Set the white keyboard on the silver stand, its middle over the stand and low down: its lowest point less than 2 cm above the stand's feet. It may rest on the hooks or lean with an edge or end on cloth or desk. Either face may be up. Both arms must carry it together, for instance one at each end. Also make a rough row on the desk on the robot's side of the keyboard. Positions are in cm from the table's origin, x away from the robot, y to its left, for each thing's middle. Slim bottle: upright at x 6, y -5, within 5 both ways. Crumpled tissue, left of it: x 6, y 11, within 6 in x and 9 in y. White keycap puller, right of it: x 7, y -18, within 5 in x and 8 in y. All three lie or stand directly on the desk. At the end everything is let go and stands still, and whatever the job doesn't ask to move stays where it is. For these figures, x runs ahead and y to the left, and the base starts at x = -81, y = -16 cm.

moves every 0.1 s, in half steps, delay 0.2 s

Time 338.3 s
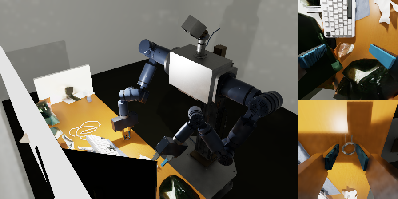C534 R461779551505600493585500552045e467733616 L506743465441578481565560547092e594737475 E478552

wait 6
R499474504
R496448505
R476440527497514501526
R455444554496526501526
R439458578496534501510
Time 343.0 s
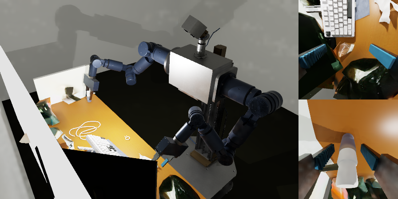C534 R378772655476595482562501422035e459724678 L506743465441578481564560547092e594737475 E478552

R500500500500500500491
R500500500500500500491
R500500500500500500491
R500474500
R500450500
R498440499
R498440499
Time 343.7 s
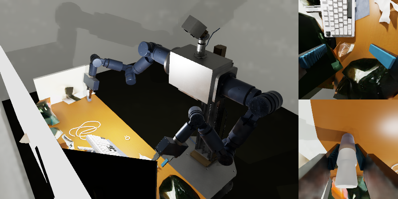C534 R378767655476595482562500422029e458723678 L506743465441578481564560547092e594737475 E478552

R499464502
R499490502e496502492
R500500500e499506491
hold
hold
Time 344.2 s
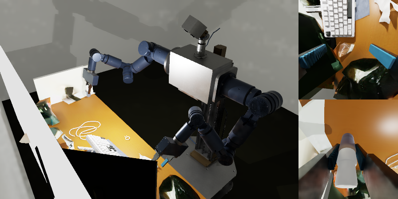C534 R378760655477596482562501422029e455721678 L506743465441578481564560547092e594737475 E478552

hold
R517500476500494500490
R535500455500488500490
R556502431498482499490
R569502414498476499490
R578504405500474500490
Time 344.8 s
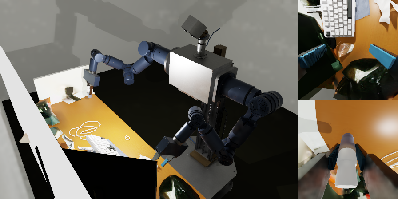C534 R385759647477595479568501427029e457724675 L506743465441578481564560547092e594737475 E478552

R579504403500474500490
R580504401500472500490e518530455
R580502401500472500490e513528452
R580502401500472500490
R580502401500472500490
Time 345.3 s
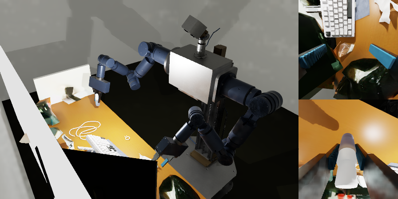C534 R406760621483595475584501446029e463731666 L506743465441578481564560547092e594737475 E478552

R580500401501474498490
R577500402500474500490
R574500403498472499490
R580502401498472499490
R578500400500474500490e498504446
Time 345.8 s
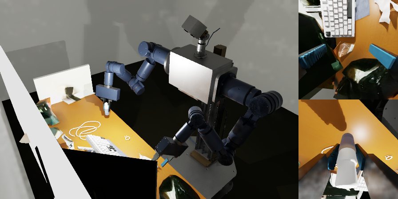C534 R427761595491595471595500469029e464735653 L506743465441578481564560547092e594737475 E478552

R577500402500474500490e495500443
R577500402500472500490
R580500401500472500490
R578498400498472499490
R577498402498474499490
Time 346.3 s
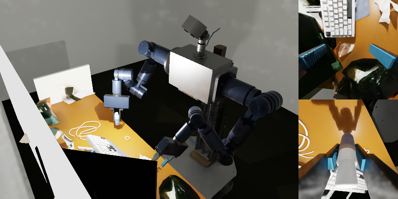C534 R448761569499596471600500494029e465736636 L506743465441578481564560547092e594737475 E478552

R578500400499474502490
R577500402499472502490
R578498400500472500490
R579498401498474499490
R572504411498476499490
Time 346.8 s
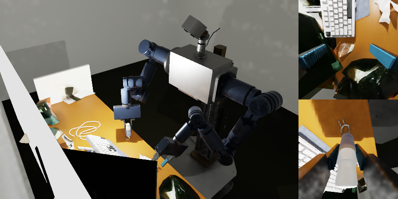C534 R469762542506596471598500519029e468734617 L506743465441578481564560547092e594737475 E478552

R561510422500478500490
R535530455500488500490
R512548485
R501544498e519516517
R500528500e518510510
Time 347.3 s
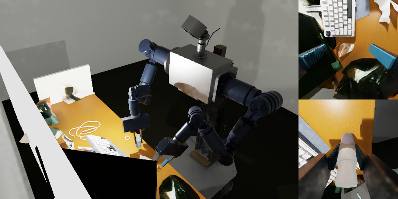C534 R481768526510595471594500533029e472731605 L506743465441578481564560547092e594737475 E478552

R503512499500500500540
R500502500500500500540
R500498500500500500526
hold
hold
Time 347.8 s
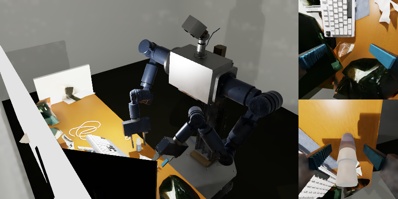C534 R482772526510595472594500534070e474733607 L506743465441578481564560547092e594737475 E478552

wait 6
R497474508
R492446516
R488428523
R486418529
R467436552
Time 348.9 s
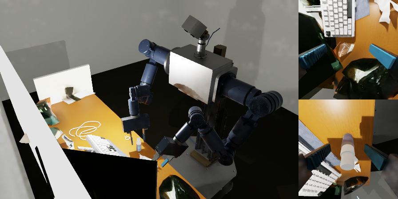C534 R480763530510595472594500534070e472732607 L506743465441578481564560547092e594737475 E478552

R449458573
R432480590
R424494596
R423498598
R424498596
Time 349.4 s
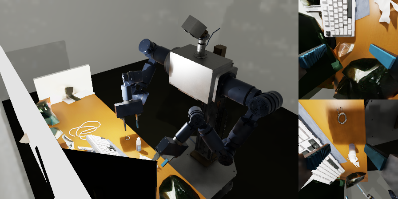C534 R466752549510595471594500534070e464730613 L506743465441578481564560547092e594737475 E478552

R438498578e447490585
R453500560e449484579
R473500533
R493500508
hold
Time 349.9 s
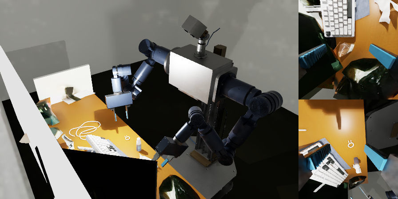C534 R451752567510595472594500533070e455730630 L506743465441578481564560547092e594737475 E478552

hold
hold
hold
hold
hold
